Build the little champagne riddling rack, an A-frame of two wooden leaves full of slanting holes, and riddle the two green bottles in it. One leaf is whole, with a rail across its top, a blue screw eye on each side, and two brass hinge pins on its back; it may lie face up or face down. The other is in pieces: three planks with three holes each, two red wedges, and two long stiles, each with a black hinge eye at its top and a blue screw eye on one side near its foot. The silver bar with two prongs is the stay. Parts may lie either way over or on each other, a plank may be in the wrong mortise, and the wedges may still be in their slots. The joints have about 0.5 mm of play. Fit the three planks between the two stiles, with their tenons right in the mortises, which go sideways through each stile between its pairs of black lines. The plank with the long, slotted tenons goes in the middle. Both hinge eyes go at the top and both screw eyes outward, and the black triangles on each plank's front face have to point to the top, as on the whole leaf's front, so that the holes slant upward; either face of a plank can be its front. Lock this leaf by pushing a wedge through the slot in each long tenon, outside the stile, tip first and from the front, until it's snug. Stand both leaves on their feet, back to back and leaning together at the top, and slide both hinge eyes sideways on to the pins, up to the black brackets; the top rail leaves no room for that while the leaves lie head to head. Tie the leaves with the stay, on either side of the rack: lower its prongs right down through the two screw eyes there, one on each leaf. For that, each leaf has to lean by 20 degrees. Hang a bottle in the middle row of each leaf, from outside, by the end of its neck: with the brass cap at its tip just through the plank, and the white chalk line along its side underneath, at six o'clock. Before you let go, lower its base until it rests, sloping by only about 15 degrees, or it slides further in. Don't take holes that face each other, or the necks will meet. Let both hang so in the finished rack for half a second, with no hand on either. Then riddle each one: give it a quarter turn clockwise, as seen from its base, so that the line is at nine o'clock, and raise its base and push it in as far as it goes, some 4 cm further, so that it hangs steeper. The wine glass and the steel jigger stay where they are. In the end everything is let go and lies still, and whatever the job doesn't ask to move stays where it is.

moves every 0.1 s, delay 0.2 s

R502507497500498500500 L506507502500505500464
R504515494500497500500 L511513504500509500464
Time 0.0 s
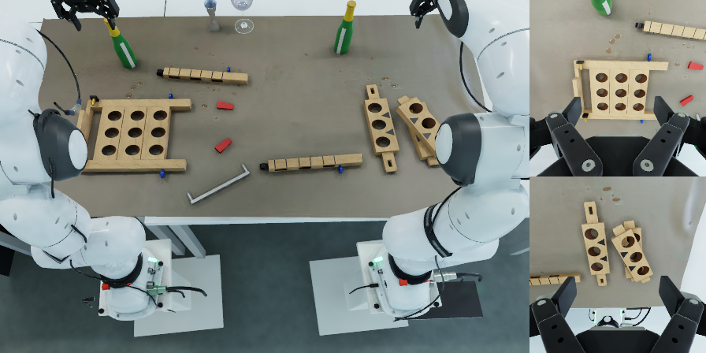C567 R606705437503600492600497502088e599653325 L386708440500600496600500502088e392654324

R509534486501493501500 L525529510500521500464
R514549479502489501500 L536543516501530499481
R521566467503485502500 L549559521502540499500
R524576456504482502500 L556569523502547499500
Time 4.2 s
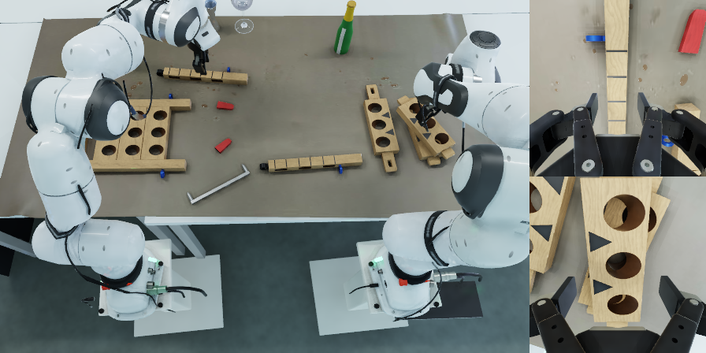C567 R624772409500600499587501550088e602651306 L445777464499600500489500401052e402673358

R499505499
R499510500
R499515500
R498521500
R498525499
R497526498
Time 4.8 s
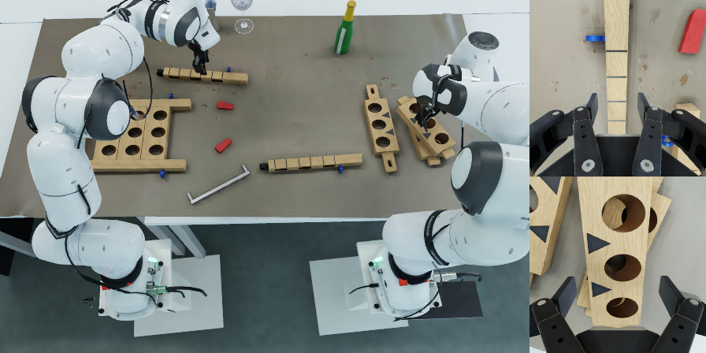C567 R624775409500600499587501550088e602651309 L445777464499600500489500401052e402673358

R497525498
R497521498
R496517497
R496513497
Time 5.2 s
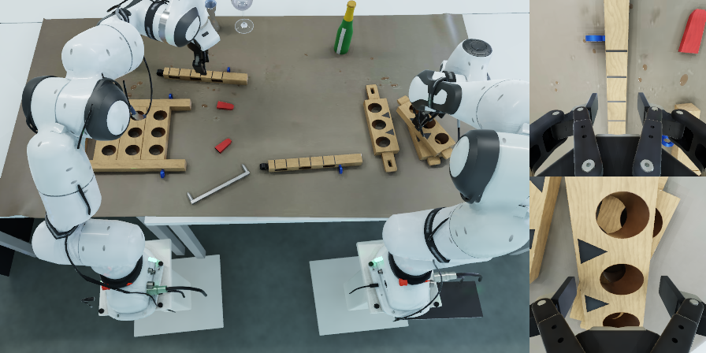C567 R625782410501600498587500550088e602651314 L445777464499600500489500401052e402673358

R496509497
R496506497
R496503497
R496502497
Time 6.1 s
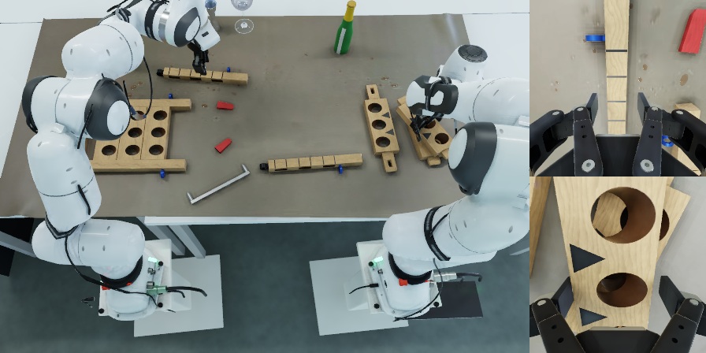C567 R625786409501600499587500550088e602651317 L445777464499600500489500401052e402673358

R497498499
R498497500
R498497500
R499497499
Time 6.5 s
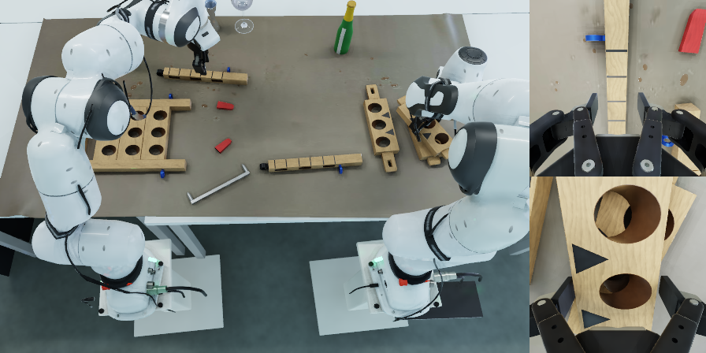C567 R624786409500600499587501550088e602651317 L445777464499600500489500401052e402673358

R499497499
R499498499
R500499498
hold
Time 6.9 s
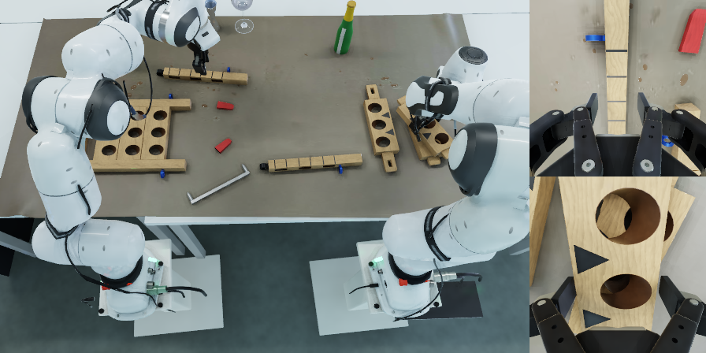C567 R624786409500600500587501550088e602651316 L445777464499600500489500401052e402673358

hold
hold
hold
hold
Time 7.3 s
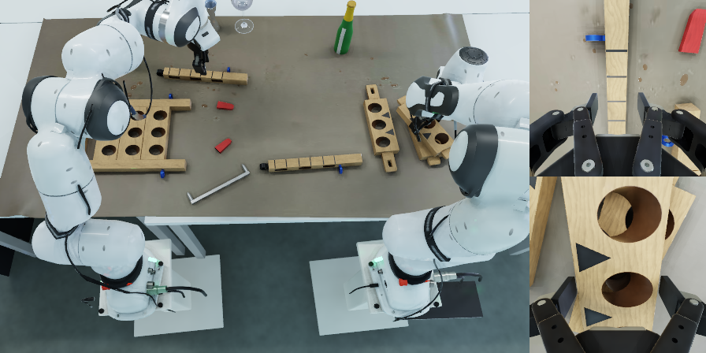C567 R624786409499600500587501550088e602651315 L445777464499600500489500401052e402673358

R500500500500500500460
R500500500500500500460
R500500500500500500460
R500500500500500500460
R500500500500500500460
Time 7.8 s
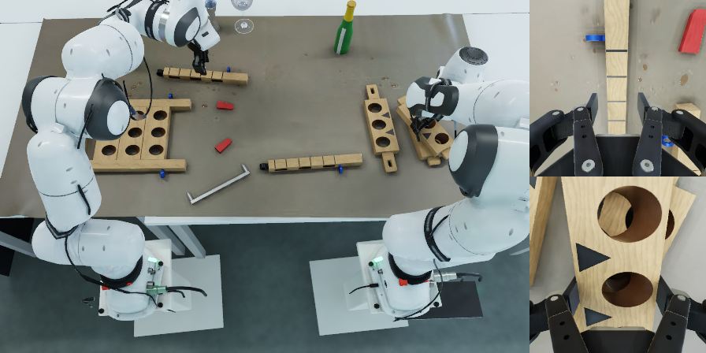C567 R624786409499600500587501550075e602651315 L445777464499600500489500401052e402673358

R500500500500500500460
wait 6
R500496500
R500492500
R492485503500504500490
R485479506500509500490
R466476513500521500490
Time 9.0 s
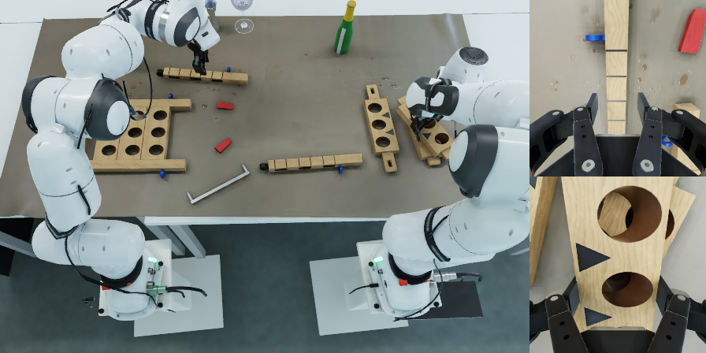C567 R624785409499600500587501550075e602651315 L445777464499600500489500401052e402673358

R449476521500532499490
R433482527500543499490
R445489524500535499490
R443495525499539500490
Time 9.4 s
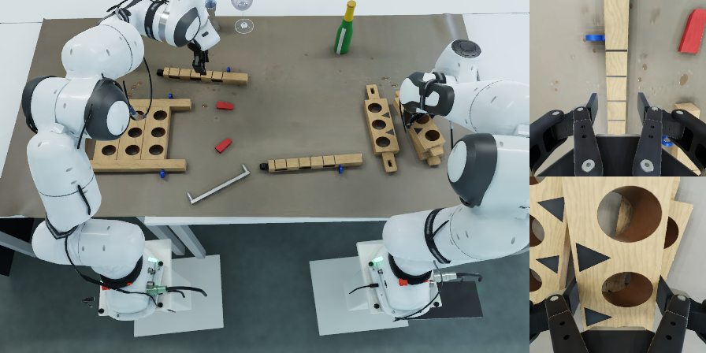C567 R611779412499600501597501525075e600651312 L445777464499600500489500401052e402673358

R461499520499531500490
R453501526498538500490
R462503524498531500490
R449504529498538500490
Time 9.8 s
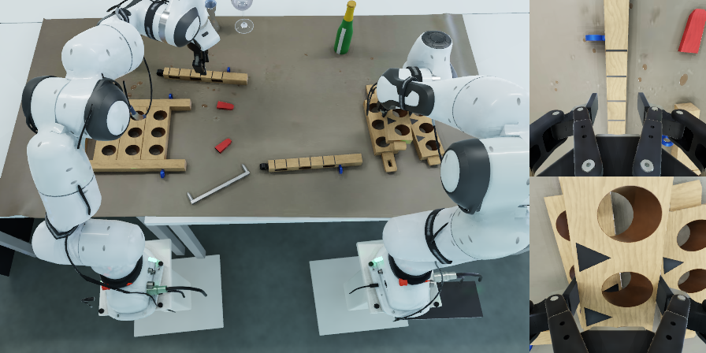C567 R596777416499600502599501490075e598651314 L445777464499600500489500401052e402673358

R458505525498531500490
R447505529498539500490
R457505525498532500490
R446504529498539501490
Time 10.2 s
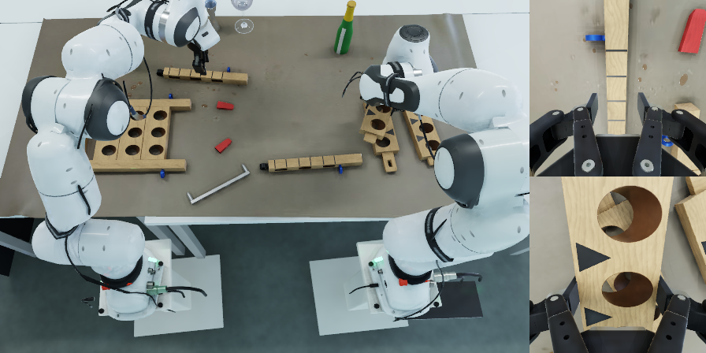C567 R583777421500600502590501457075e596652318 L445777464499600500490500401052e402673358

R456505526498531500490
R445505529498538500490
R456506525498531500490
R445506530498539500490
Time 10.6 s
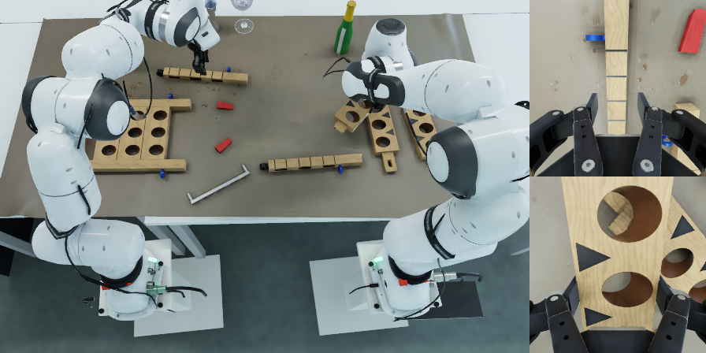C567 R569777426499600502569502428075e593653324 L445777464499600500490500401052e402673358

R457506526498531500490
R445510530498538499490
R435514534498545499490
R434521535498544499490
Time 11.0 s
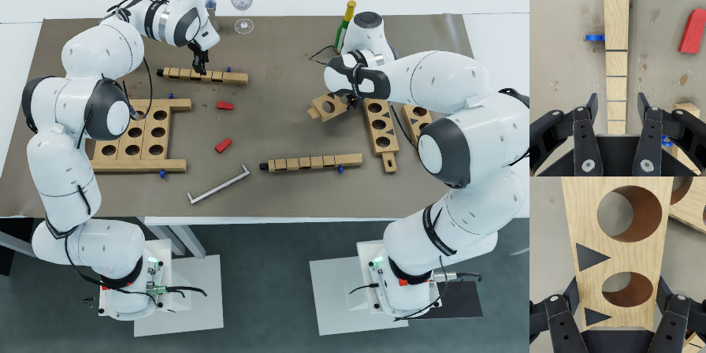C567 R555777431498600502540502409075e590656332 L445777464499600500490500401052e402673358

R438529534498538498490
R459533529498526497490
R476534524499517496490
R491528520500509496490
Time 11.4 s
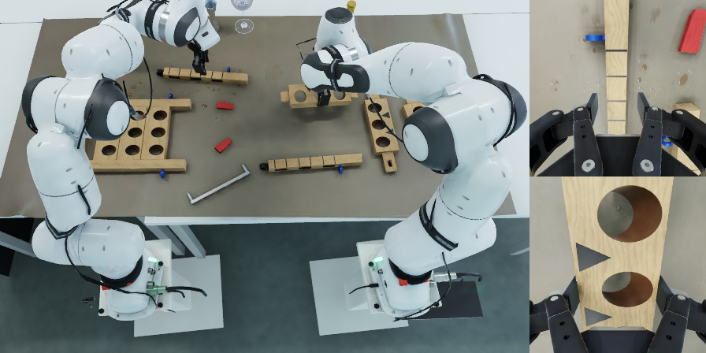C567 R535781437496600500501500400075e586660341 L445777464499600500490500401052e402673358

R498522517501505496490
R500514515502503497490
R500509514503502497490
R500507513503502497490
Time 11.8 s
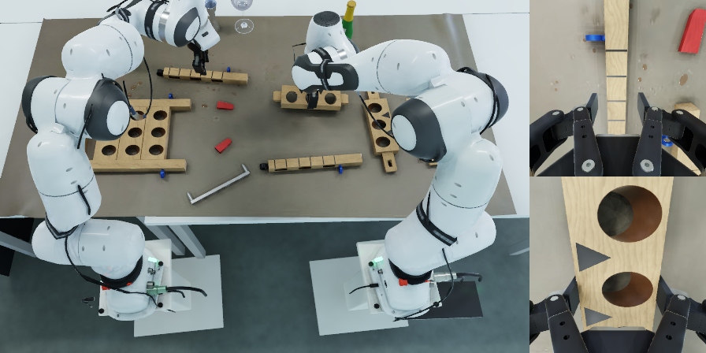C567 R533787438497600498495498400075e583664347 L445777464499600500490500401052e402673358

R500507512503502497490
R500507512502502496490
R500507512502502496490
R499507511502502497490
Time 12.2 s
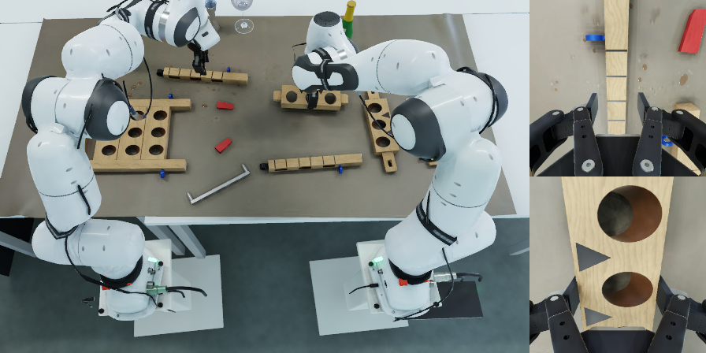C567 R533787439497600499494498400075e583664348 L445777464499600500490500401052e402673358

R498506508
R499504505
R500502502
hold
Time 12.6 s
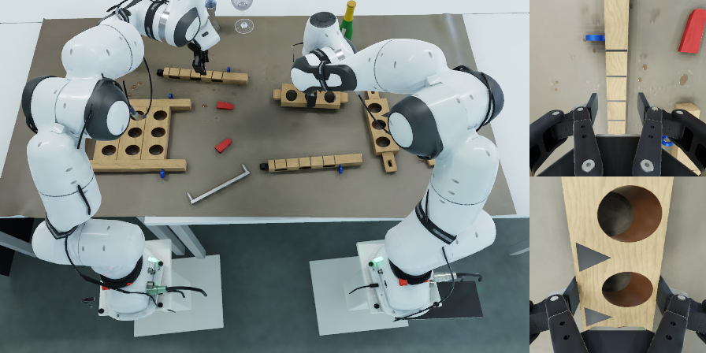C567 R533789441500600500493500400075e583665349 L445777464499600500490500401052e402673358

R501498499
R501498499
R501498498
R501498498
R501498498
R501498498
R501498498
R501498498
R501498498
R501498498
R501498498
R501499498
R501500498
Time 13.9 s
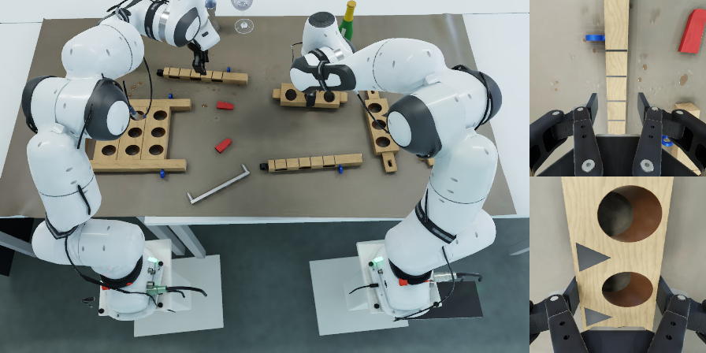C567 R533789442500600501493501400075e582666350 L445777464499600500490500401052e402673358

R502501498
R501501498
hold
R500501499
hold
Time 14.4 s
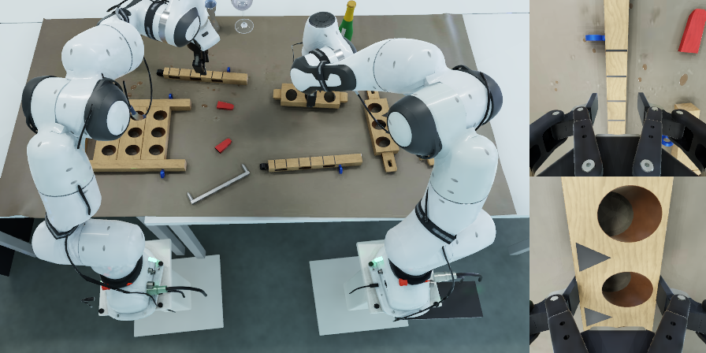C567 R533789442500600500493500400075e582665350 L445777464499600500490500401052e402673358

R499503500
R498505500
R498507500
R498508501
R498508502
R498508503
R498507503
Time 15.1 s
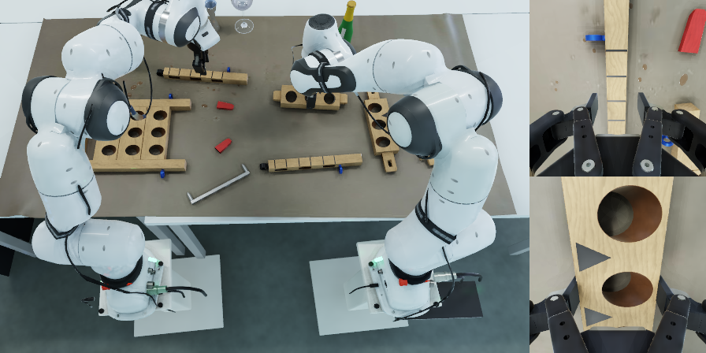C567 R533790440500600500493500400075e582665350 L445777464499600500490500401052e402673358

R498506504
R498506504
R498506504
R498506504
R498506504
R498505504
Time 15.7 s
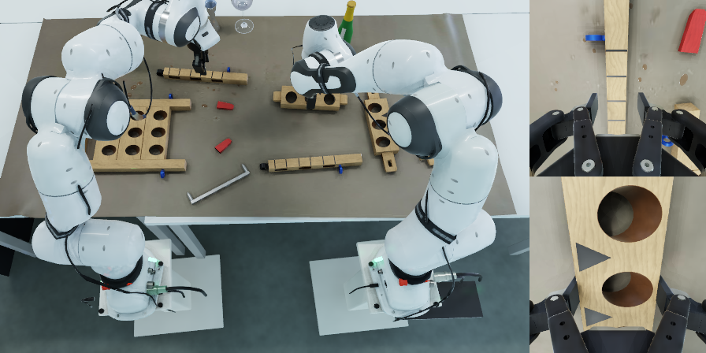C567 R533791440500600501493501400075e582665350 L445777464499600500490500401052e402673358

R498504503
R498502503
R498501503
R498501503
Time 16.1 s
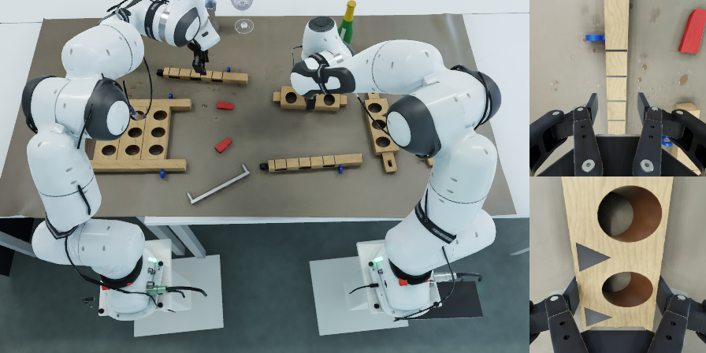C567 R533792441500600501493501400075e582666350 L445777464499600500490500401052e402673358

R498501502
R499501501
hold
hold
hold
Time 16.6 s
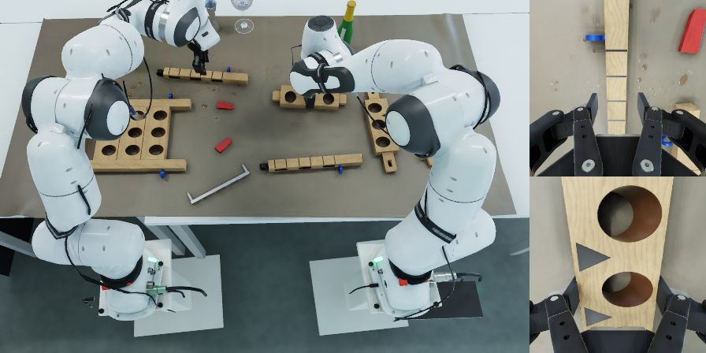C567 R532792441500600501493501400075e582666351 L445777464499600500490500401052e402673358

hold
R500501499499500500514
R500501499499500500512
R501501499499500500512
R501501499499500500509
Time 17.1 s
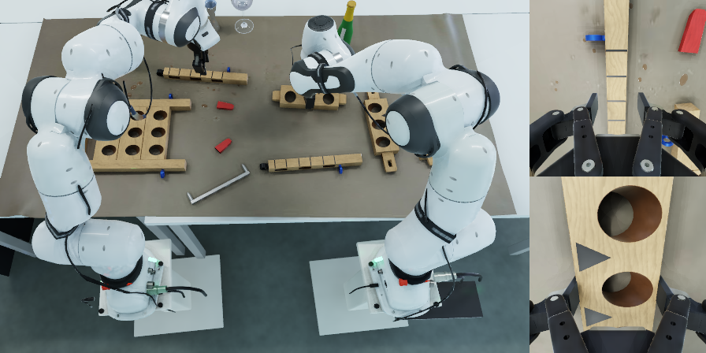C567 R532792442500600501493501400078e582666351 L445777464499600500490500401052e402673358

hold
R501497499
R501496499
R501497498
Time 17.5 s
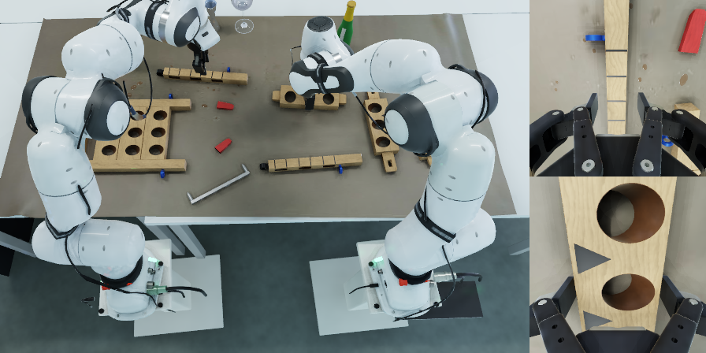C567 R532793442500600500493500400087e582667352 L445777464499600500490500401052e402673358

R501497498
R501497498
R501498498
R501498498
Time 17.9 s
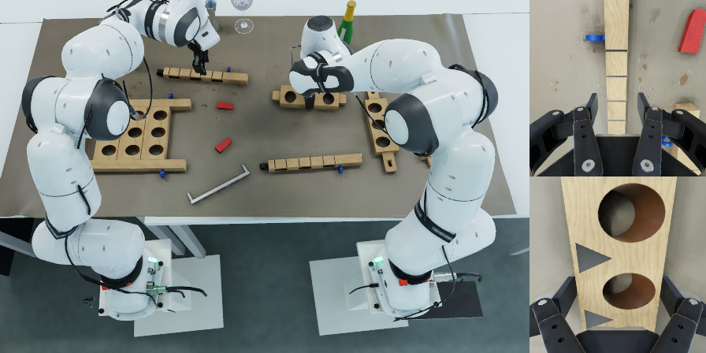C567 R532793442500600500493500400087e582667351 L445777464499600500490500401052e402673358

R501498498
R501495498
R501493498
R501488498
R501483498
R505476497500499499500
R509470496
R525468492500498495500
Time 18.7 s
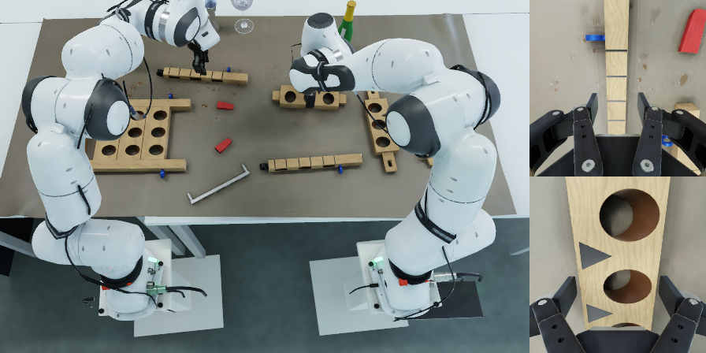C567 R533789441501600500493500400087e582665349 L445777464499600500490500401052e402673358

R540467488500497492500
R563473482501495487467
R579479476501494484467
R590484470501493482467
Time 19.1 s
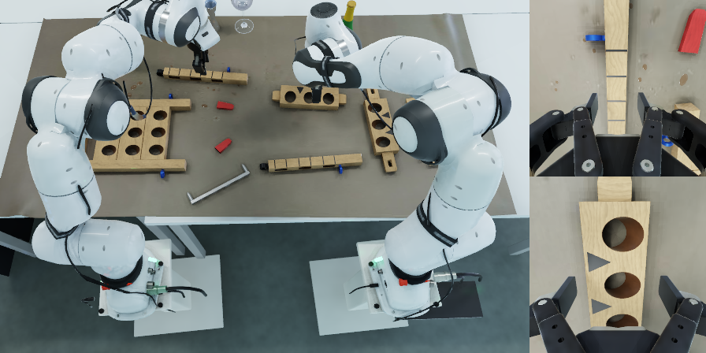C567 R542779440508600499493500400087e585661343 L445777464499600500490500401052e402673358

R594486467500493481483
R594486466500492481500
R593485466501492481500
R591485467501492481500
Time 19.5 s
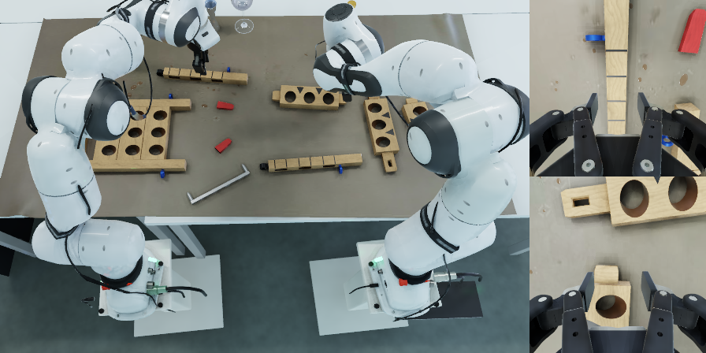C567 R570774433529596500498501400054e589656333 L445777464499600500490500401052e402673358

R591485466501492482500
R582486469500493484500
R573487471500493485500
R554490477500494489500
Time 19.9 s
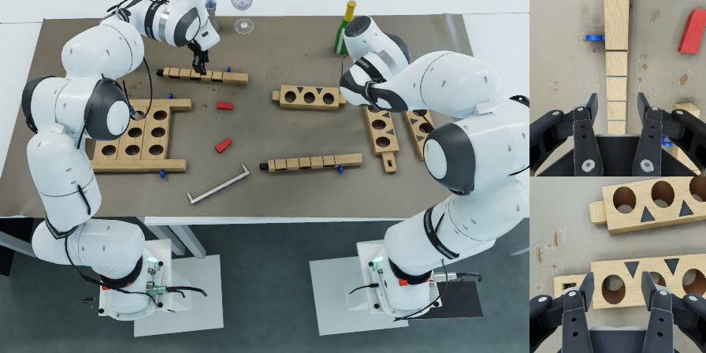C567 R598769425548588503503501400054e594653323 L445777464499600500490500401052e402673358

R539493483500494492500
R521496489500495496500
R511498494500496498500
R504499497500496499500
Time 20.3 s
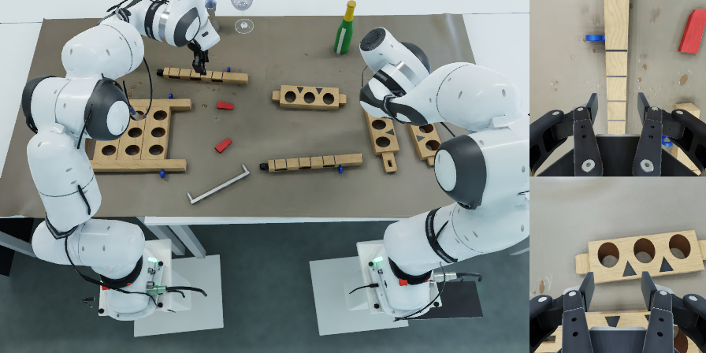C567 R613766420557582504506500400054e596651317 L445777464499600500490500401052e402673358

R503500499500496499500
R503500499500496500500
R502500499500496500500
hold
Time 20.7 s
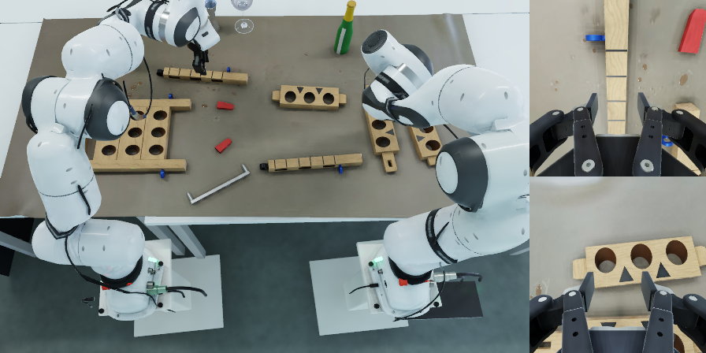C567 R613766419557582504507500400054e597651316 L445777464499600500490500401052e402673358

hold
hold
hold
hold
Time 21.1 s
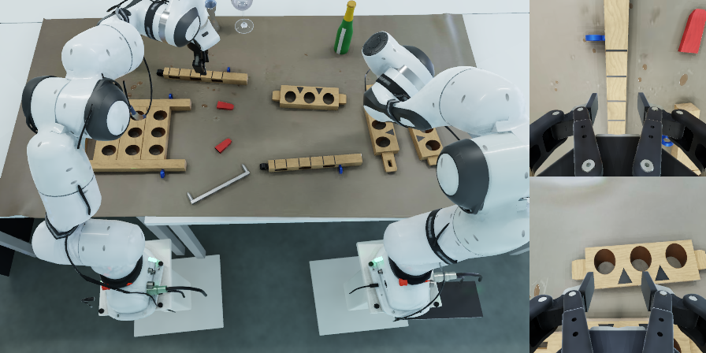C567 R614766419557582505510500400054e597651315 L445777464499600500490500401052e402673358

hold
R493502501
R488505501
R474511502
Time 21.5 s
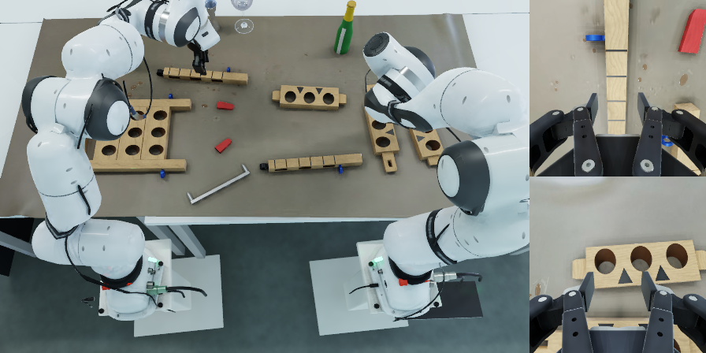C567 R614766419557582506510500401054e597651314 L445777464499600500490500401052e402673358

R462516502
R446524503500503500500
R435531503499504500500
R435536504499505501500
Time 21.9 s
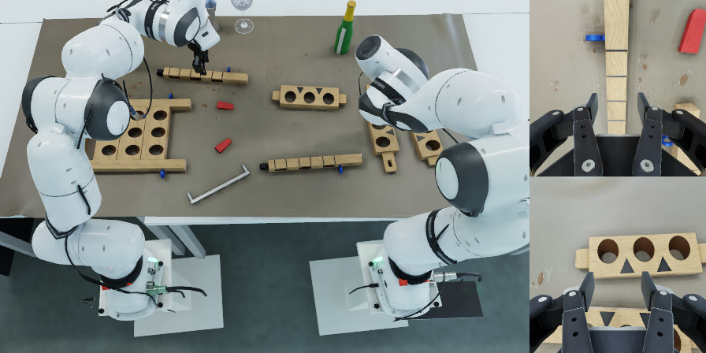C567 R606768419557581509514502401054e595651316 L445777464499600500490500401052e402673358

R440537505498506501500
R458537505497506501500
R472537505496507501500
R489535504497507501500
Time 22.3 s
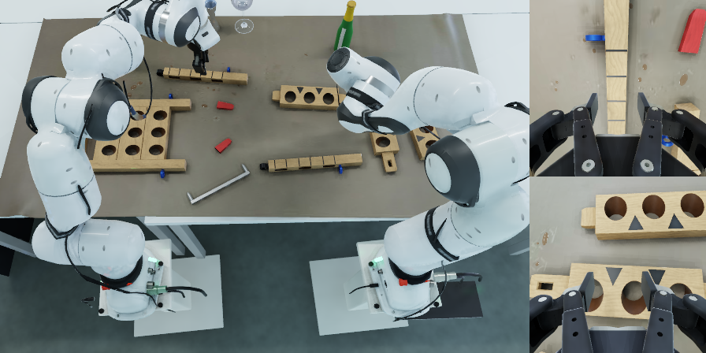C567 R589776420557581512515503401054e592653323 L445777464499600500490500401052e402673358

R499534505498506501500
R503530505499505501500
R507526507499505500500
R507521507500504500500
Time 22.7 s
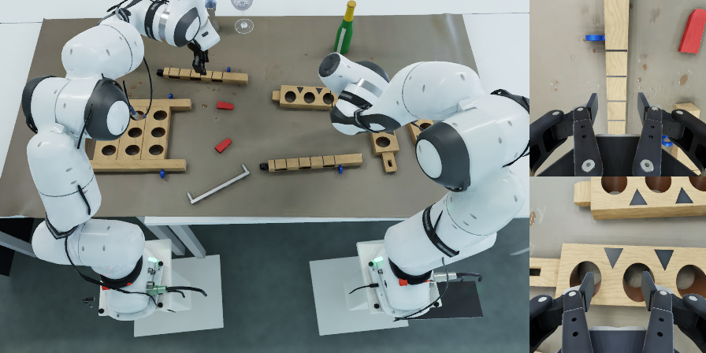C567 R588784419557582508513500401054e590655329 L445777464499600500490500401052e402673358

R505518507500504500500
R502514507501503499500
R501511506501503499500
R500510506501503499500
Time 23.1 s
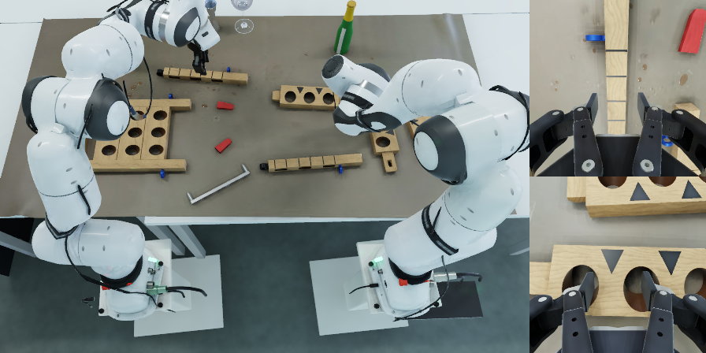C567 R590787420556582507512500401054e590655332 L445777464499600500490500401052e402673358

R499509505501503500500
R499509505501504500500
R499509505501504499500
R499508505
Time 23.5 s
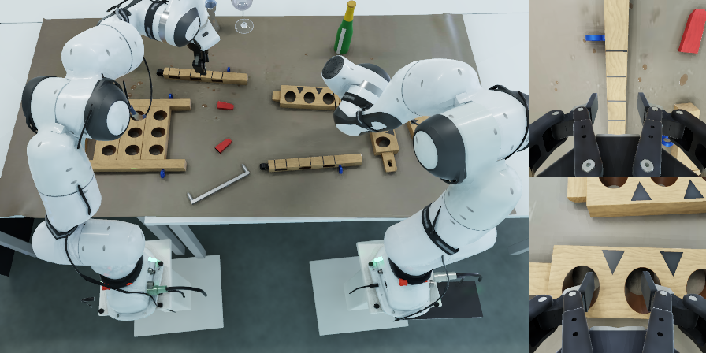C567 R590788420556582507512500401054e590656333 L445777464499600500490500401052e402673358

R498506505
R498503504
R498500502
R499498500
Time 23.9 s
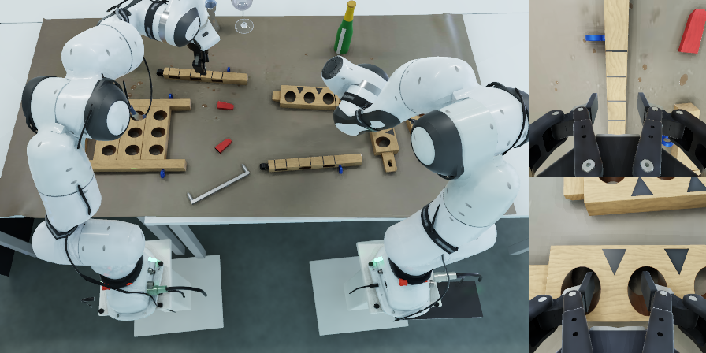C567 R590790421557582506509501400054e590657335 L445777464499600500490500401052e402673358

R500497499
R501497498
R502497498
R502497498
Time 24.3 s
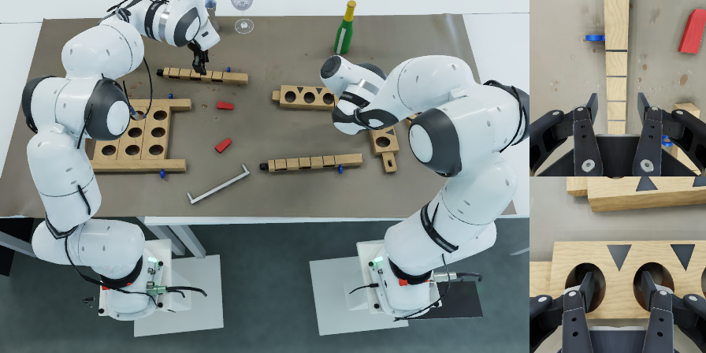C567 R590790422557582506509501400054e589657336 L445777464499600500490500401052e402673358

R501497498
R501498498
R500498499
R500498499
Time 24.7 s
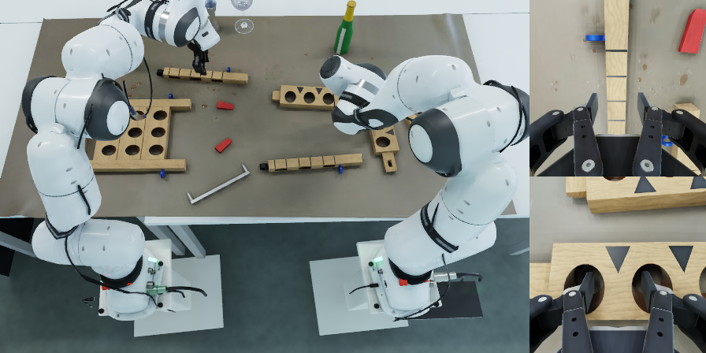C567 R590790421557582506509501400054e589657336 L445777464499600500490500401052e402673358

R500498499
R500498499
R500498499
R500498499
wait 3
R500501498
R500501498
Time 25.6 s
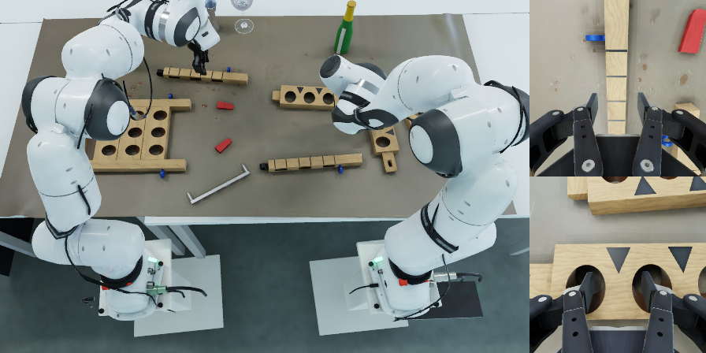C567 R590790422557582506509501400054e589657336 L445777464499600500490500401052e402673358

R501501498499499501460
R500501498499499501460
R500500499500499501460
R500500499500499501462
R500500500500500501467
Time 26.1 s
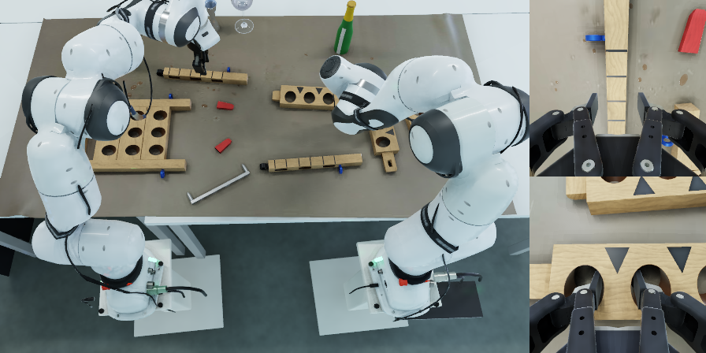C567 R590790421558582506509501400033e589657336 L445777464499600500490500401052e402673358

R500500500500500501467
R499500501500500501467
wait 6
R500496501
R500492500
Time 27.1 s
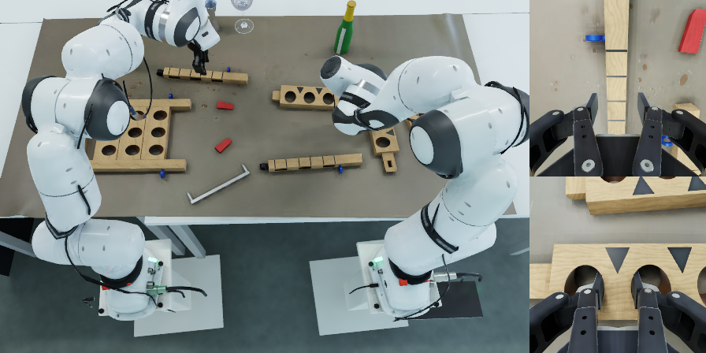C567 R590790421557582506509501400033e589657335 L445777464499600500490500401052e402673358

R497479500499498501490
R493467499499497501490
R481454498498490502490
R470444495497485503490
R449448492496473504490
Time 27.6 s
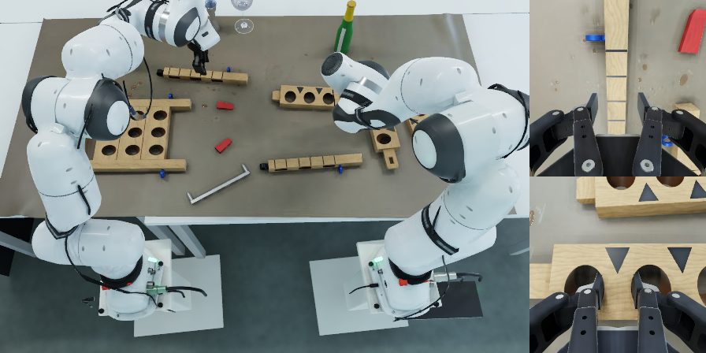C567 R588783423555583510515502401033e590655330 L445777464499600500490500401052e402673358

R434454489496464504490
R419472488497453504490
R411486489498447504490
R408499490500443501490
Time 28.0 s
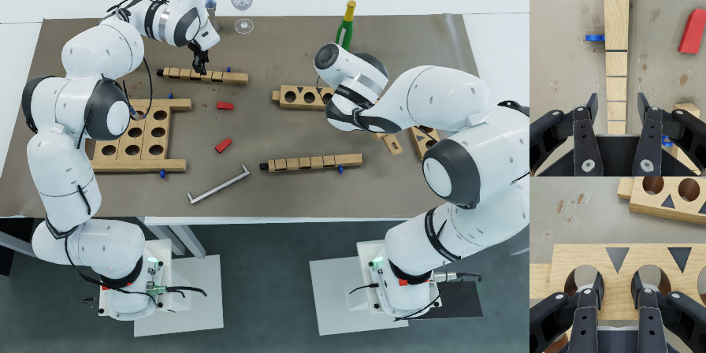C567 R570768424545586526549501413033e591652319 L445777464499600500490500401052e402673358

R410504492502442499490
R418515495505446496490
R424524497506452495490
R439537499505463495490
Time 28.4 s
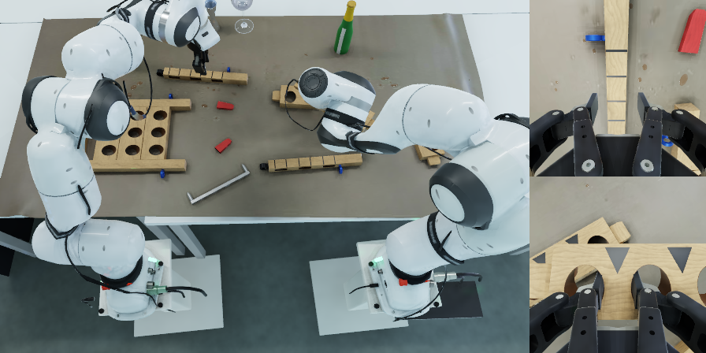C567 R542768422520586548590504456033e591651314 L445777464499600500490500401052e402673358

R450549501503473496490
R465550504501485498490
R474545508501492499490
R480532511501497500490
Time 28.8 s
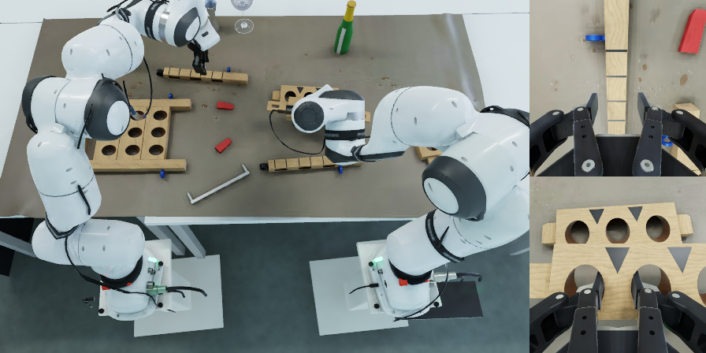C567 R528778419505582557600500490033e588653319 L445777464499600500490500401052e402673358

R484521512
R486511511
R488505510
R489503509
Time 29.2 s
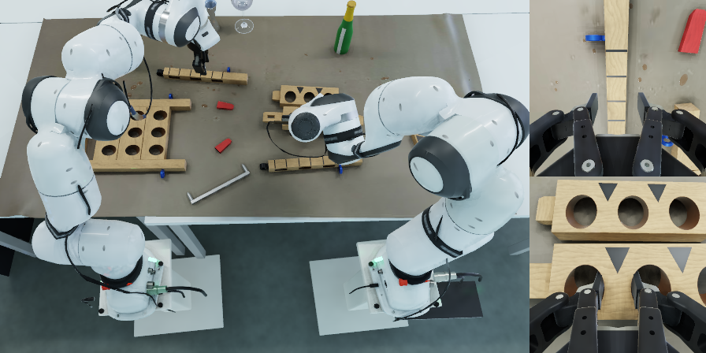C567 R526786419504582557600499494033e585655327 L445777464499600500490500401052e402673358

R490503508
R490503508
R491504506
R493504505
